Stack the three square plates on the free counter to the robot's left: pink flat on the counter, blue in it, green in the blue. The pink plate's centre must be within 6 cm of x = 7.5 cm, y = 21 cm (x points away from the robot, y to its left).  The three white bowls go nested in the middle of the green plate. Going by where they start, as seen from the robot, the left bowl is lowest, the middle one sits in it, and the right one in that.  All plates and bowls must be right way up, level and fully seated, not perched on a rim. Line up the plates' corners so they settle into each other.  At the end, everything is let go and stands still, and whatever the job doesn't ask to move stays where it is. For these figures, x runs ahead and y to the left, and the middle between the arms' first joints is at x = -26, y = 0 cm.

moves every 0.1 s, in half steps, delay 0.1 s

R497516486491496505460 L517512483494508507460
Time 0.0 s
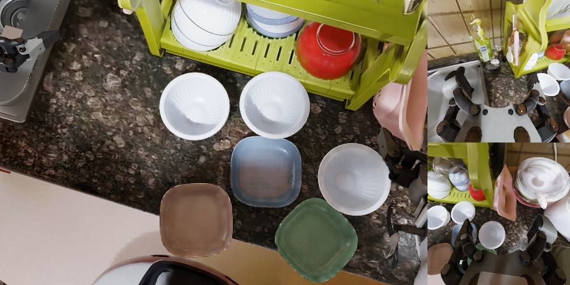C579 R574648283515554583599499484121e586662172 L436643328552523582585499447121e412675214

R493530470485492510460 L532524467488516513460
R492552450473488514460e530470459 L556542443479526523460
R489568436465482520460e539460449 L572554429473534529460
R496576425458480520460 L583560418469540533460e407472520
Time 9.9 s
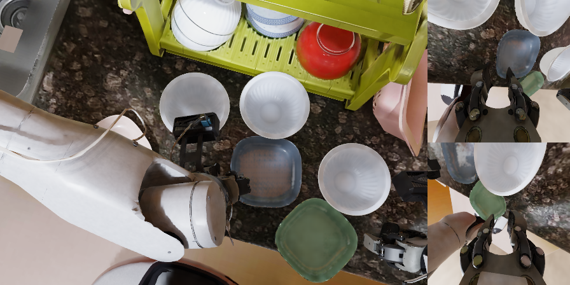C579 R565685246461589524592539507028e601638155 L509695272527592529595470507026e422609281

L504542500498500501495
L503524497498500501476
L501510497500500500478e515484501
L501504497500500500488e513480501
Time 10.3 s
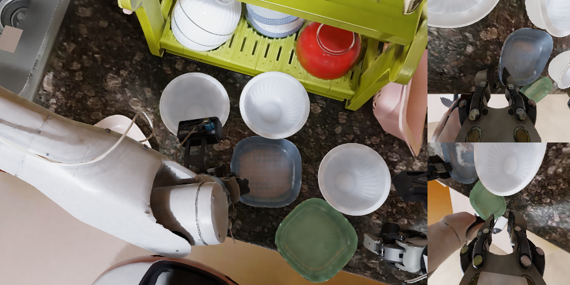C579 R565685246461589524592539507028e601638155 L510701271527592528595470508001e425610281

hold
L492486490500502500500
L485472478500504500500
L463460482500514500499
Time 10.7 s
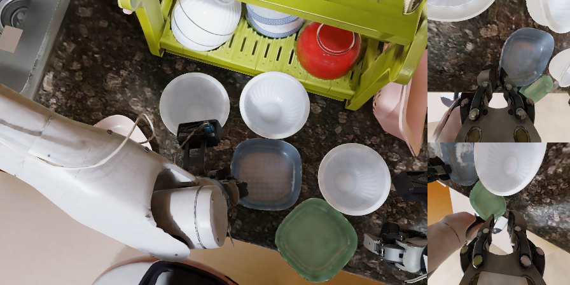C579 R565685246461589524592539507028e601638155 L509699269527592528595471506001e423606281

L448452492499520498499
L451462501501516497499e445442495
L468474499502510499499e470446494
L484488502
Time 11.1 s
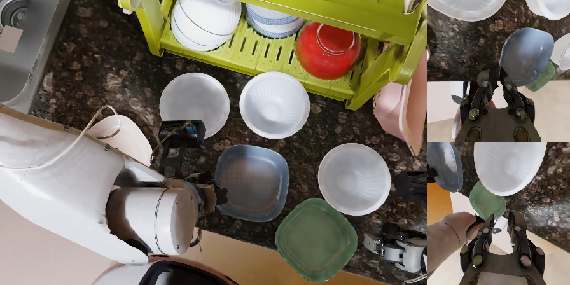C579 R565685246461589524592539507028e601638155 L501691267530592524595470495001e416599280

L495494504
L498498501
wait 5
L489480504499506498499
L480460510499514498499
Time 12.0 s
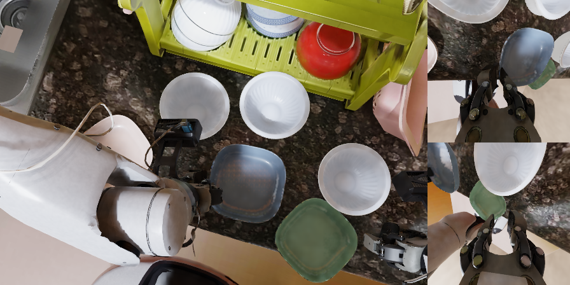C579 R565685246461589524592539507028e601638155 L499690267531592523595470492001e411594279

L452446526499524498499
L427444538501532497499e388428452
L400466552501530497499e373438434
L389484556501532497499
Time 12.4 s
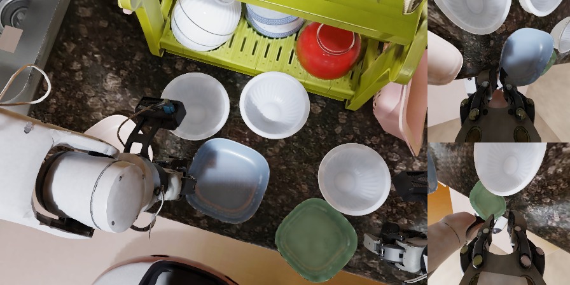C579 R565685246461589524592539507028e601638155 L487680273538591515590468471001e393586271

L380500557499530498499
L379502560500530500499
L381510559500530500499
L383514558501530497499e424544434
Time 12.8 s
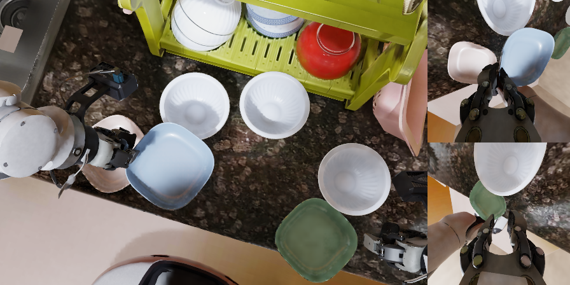C579 R565685246461589524592539507028e601638155 L464681283542591504579466450001e373585257

L392528553499526498499e444550453
L405538548499522498499
L434542529498516501499
L458540518499508503499
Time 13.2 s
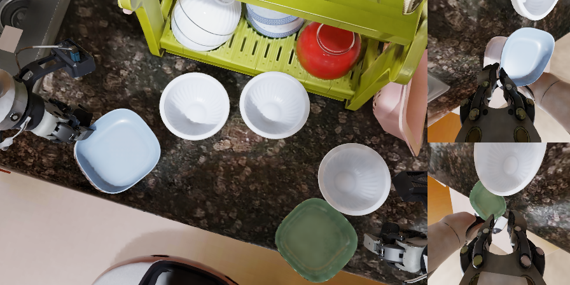C579 R565685246461589524592539507028e601638155 L446686292543590496569465436001e365590250

L482524504
L494510500
hold
hold
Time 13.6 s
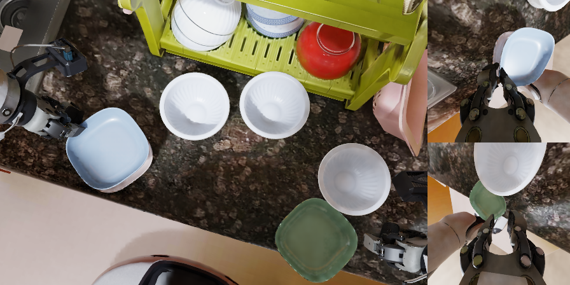C579 R565685246461589524592539507028e601638155 L443689292542590495568465435001e366591251

L498520501
L498538501501500497499
L495542498
L496536495
L497520499498500501535
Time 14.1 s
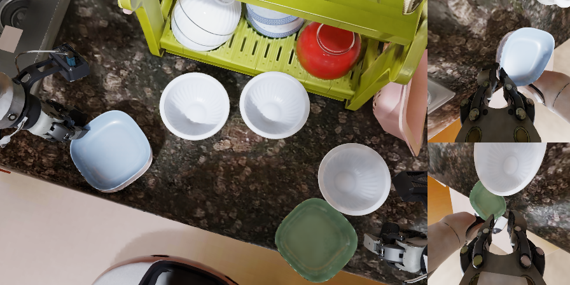C579 R565685246461589524592539507028e601638155 L443696293544590496567465435001e367591253

L497510499498502501535
L500502500500500500527
L502500499500500500508
hold
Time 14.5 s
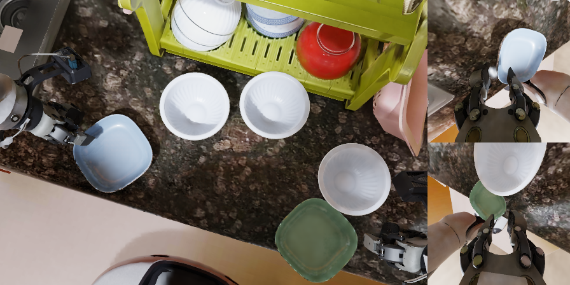C579 R565685246461589524592539507028e601638155 L443697292543590495567464435035e368592254

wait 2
R498520501 L488476507
R498540501 L478454515
R492562496e504492500 L448442526
R490574495e503494503 L419442530
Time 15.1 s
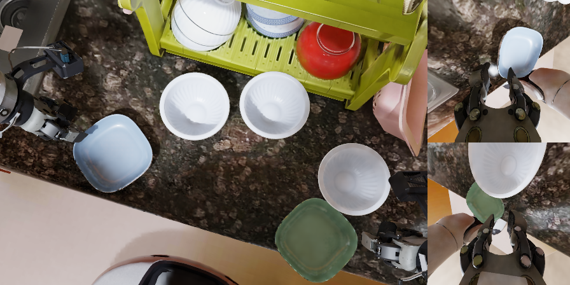C579 R564691247461588525592539507028e601639155 L438690294543590494566464434035e364593249

R490564491496498500494 L425456528
R487544494496498500494 L449466523
R489520500500500500474 L474484512
R494508502501500502477e508486504 L492494507
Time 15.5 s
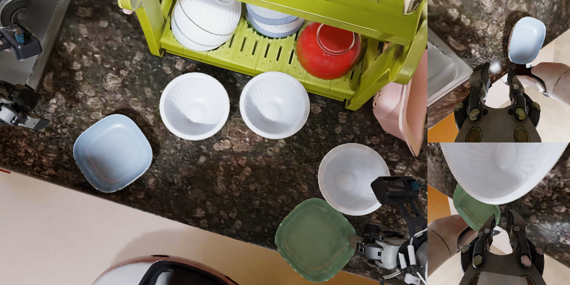C579 R563701246461589523592538507012e601639155 L426684298543590495567464435035e358597241

R497502499500500500489e508484504
hold
R489484493
R479468489
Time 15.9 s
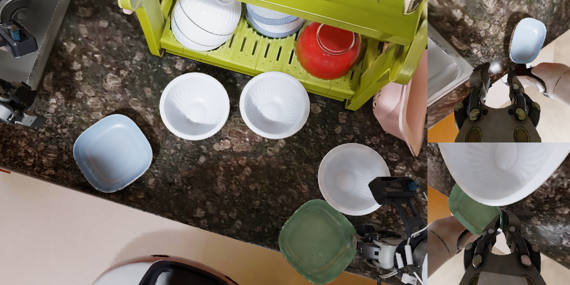C579 R562700246461589523592538506004e601637155 L426684298543590495567464435035e358598240

R463454499
R455446512500502500498
R458452520e505502526
R470466516e508492521
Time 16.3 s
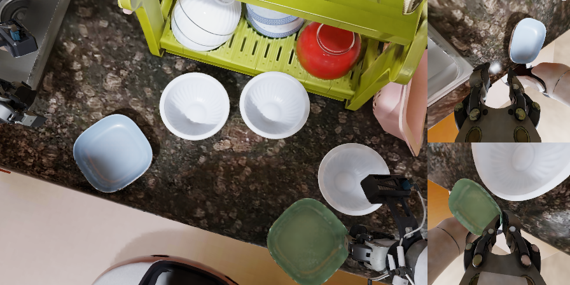C579 R554691247461589523592539505004e602637157 L426683298544590495567464435035e358598240

R488484507
R494494502
hold
hold
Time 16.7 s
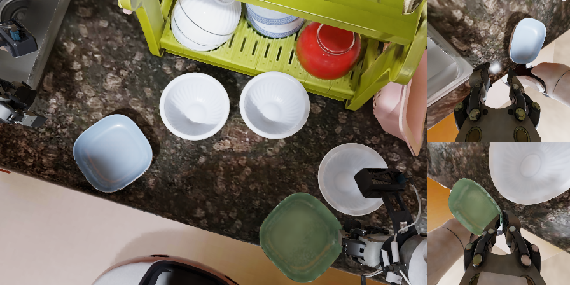C579 R553689247461589524592539506004e602637163 L426683298543590495567464435035e358598240

R475474507481502507498
R452448516464502511498
R416424548465502515498
R394418561466504511498
R384432562469504503498e492430669
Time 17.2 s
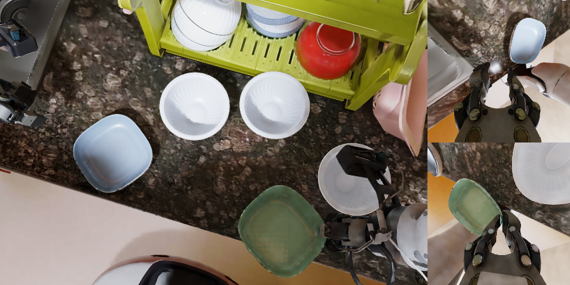C579 R539679251453588501588547491004e600638182 L426683298543590495567464435035e358598240

R373442566475502501498e466444668
R371464565490500497498
R373484560498502494498
R370504552506500493498
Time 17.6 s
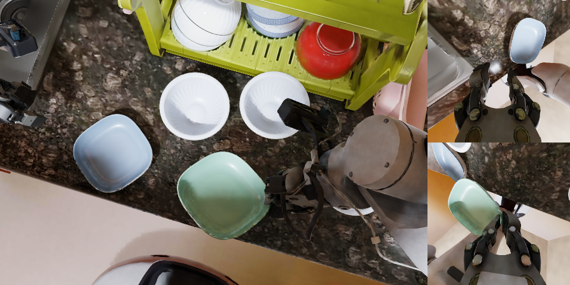C579 R514672263454588492588544481004e594628210 L426683298543590495567464435035e358598240

R368514553512500493498
R381532559522504483498e434378597
R382540561528504479498e410408591
R387550553535502479498
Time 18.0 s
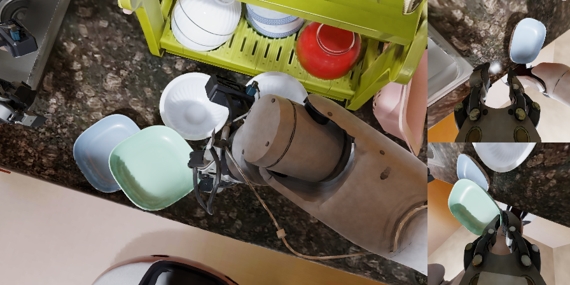C579 R489676275459591506589542484004e581616227 L426683298543590495567464435035e358598240

R388556544535500480498
R420556525527500486498e419504541
R447554513522500490498
R477534506511500496498
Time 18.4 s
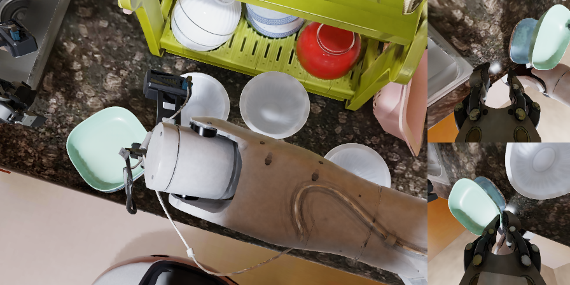C579 R472686283469591527593535491004e566613237 L426683298543590495567464435035e358598240

R490516495e489502504
hold
R501500504
hold
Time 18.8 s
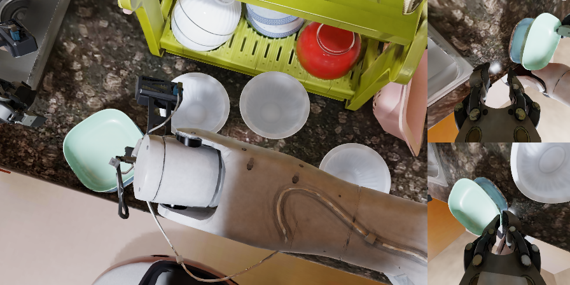C579 R471688282469591526593534492004e563615238 L426683298543590495567464435035e358598240

hold
R501518504
R500534506
R501540502
R500534500e484484508
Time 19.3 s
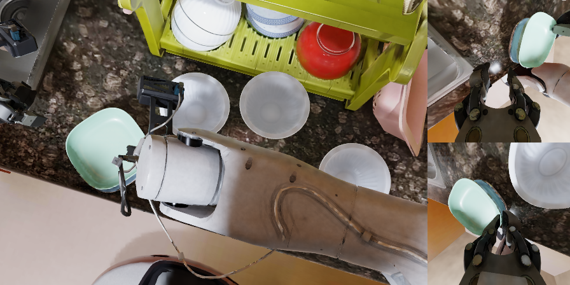C579 R471693283469591527593535492004e562615238 L426683298543590495567464435035e358598240

R501520497497500499534e484468508
R508506504500500496534
R501500504501500497526
R500502500500500500507e494490502
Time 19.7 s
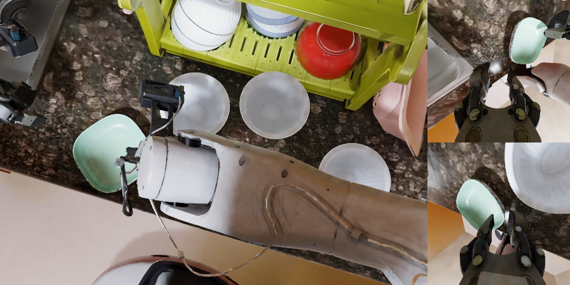C579 R471695283469591526594534491035e561612239 L426683298543590495567464435035e358598240

hold
R503500503
hold
hold
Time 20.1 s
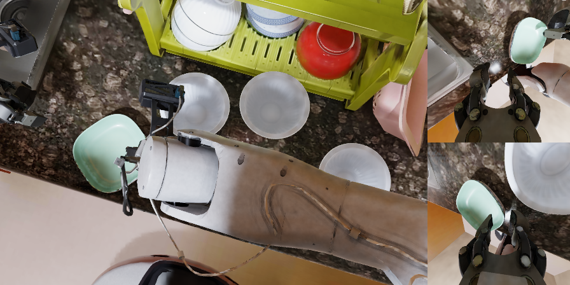C579 R471696283469591526594534491036e560611239 L426683298543590495567464435035e358598240

hold
hold
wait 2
R511478496 L516500498497488499500
R521456494 L535500496496476500500
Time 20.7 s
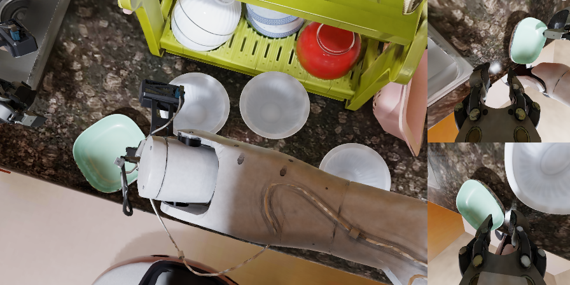C579 R472695282469592526594534491036e563610238 L427684298543590497570464438035e358597240

R553444476502508499500 L559498491491460499500
R580444457502514499500e582454461 L572498488487448499500
R603452445500516500500e599452444 L579500483486444497500
R617456452504516499500 L578502482487444499500
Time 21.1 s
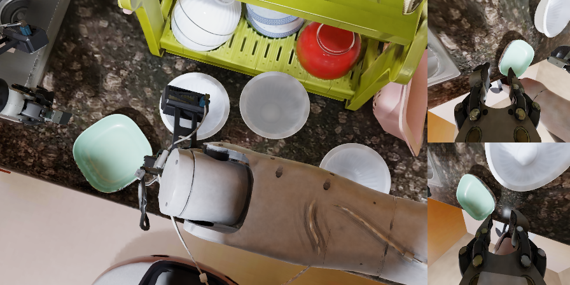C579 R485684275472591529593534484036e575604231 L440683298544589506587459471035e360596243

R624470456502518499500 L576502480487444499500
R627478457500518500500 L577500482487444499500e526494542
R632488464500518500500e585466396 L574502481485442499500e533498549
R633492468502518499500e576464389 L578504480484442497500
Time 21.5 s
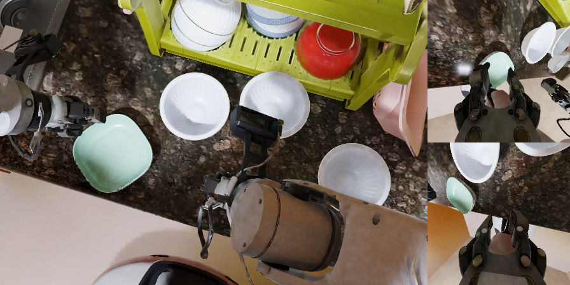C579 R509680267475591532590534474036e593599214 L455682296541590517589457516035e365593251

R636494475502520499500 L576504480485442499500
R634496476500520500500 L576504480485442501500
R634502482500520500500 L580504481485442499500
R633502485503520501500 L580504481485440499500
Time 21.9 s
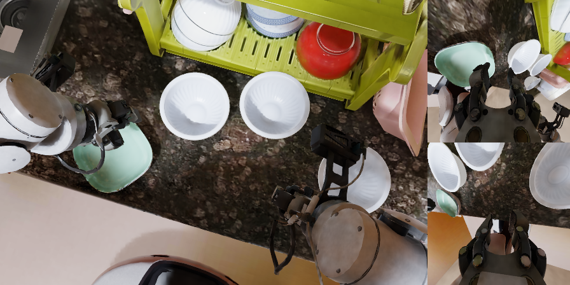C579 R536680262480591536587533464036e605596192 L470682294533591524571459557035e378592263

R633506491503520501500 L577504482485444501500
R633508497501520502500e515518403 L575502483487450500500e593516555
R626510506501520502500 L557502487492464501500e570520538
R619510509502520499500 L543504488494476500500
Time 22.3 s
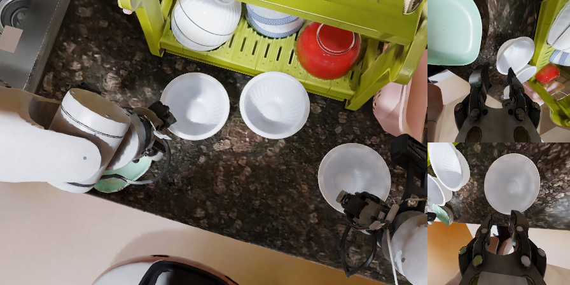C579 R561682262484591538582534454036e609599174 L483682291524593527546465582035e393592274

R588508508500514500500 L521504494496488500500
R562506505500510500500 L509502497
R529502504
R509502501
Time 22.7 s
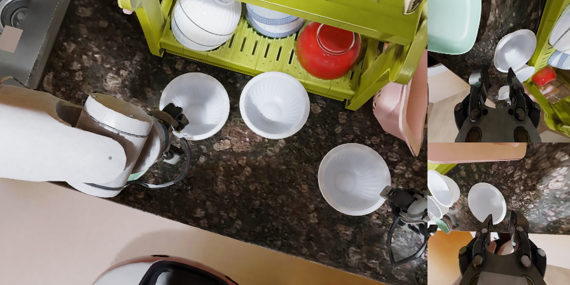C579 R575683263487591540579533449036e609601168 L486683291523594527541466585035e398594276

hold
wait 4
L501524502501500502496
L501548504
L502556506498498501492
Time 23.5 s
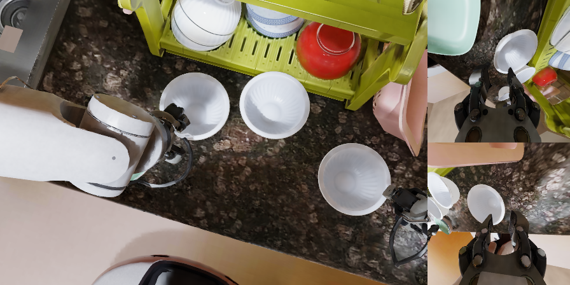C579 R575683263487591540579534449036e609601168 L487687291522594527541466584032e399595277

L501550508498498501494
L501528508501500502470
L499514503501500502472
L501502502500500500485
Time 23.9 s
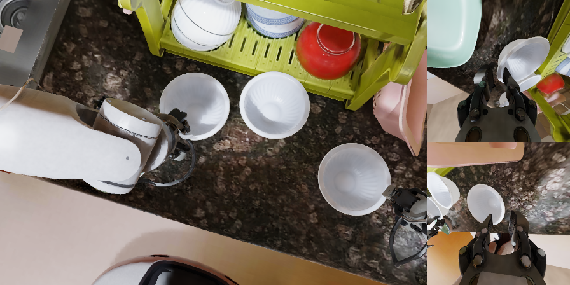C579 R575683263487591540579534449036e609601168 L487693292522594526541467585009e402598278

L498502501500500500491
L497502499500500500491
L497502499500500500491
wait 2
L489484498500508500491
L480468497500516500491
L460450500502532499491
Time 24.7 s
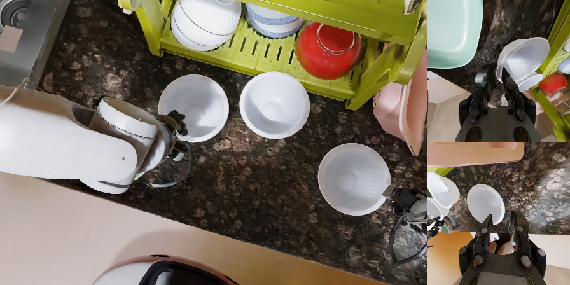C579 R575683263487591540579534449036e609601168 L485691291523594524546468583009e397597275

L444444497502548499491
L428442497502554499491
L426442496502556499491
L422452497501554497491
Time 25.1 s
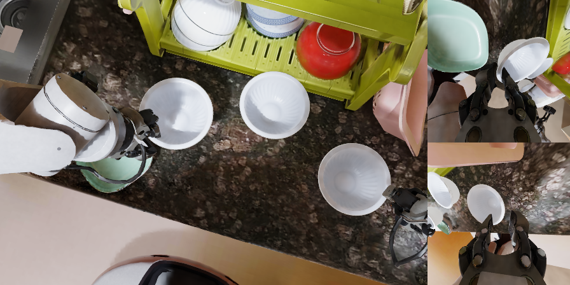C579 R575683263487591540579534449036e609601168 L472681288530595512576468557009e381593266

L422462497501554497491
L415478495500556500491
L410490493500558500491
L403502491501558502491e456504444
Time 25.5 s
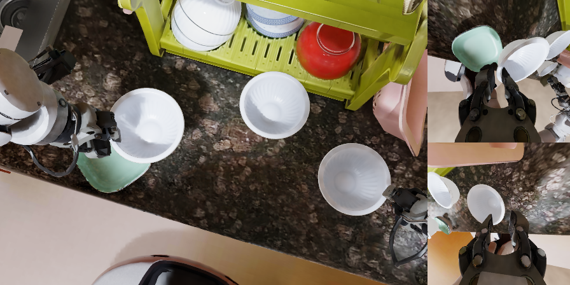C579 R575683263487591540579534449036e609601168 L458676286534594500591467525009e367594254

L398510489501560502491e462508448
L416518493500546504491e474508465
L446522499500524504491
L482510503502510499491
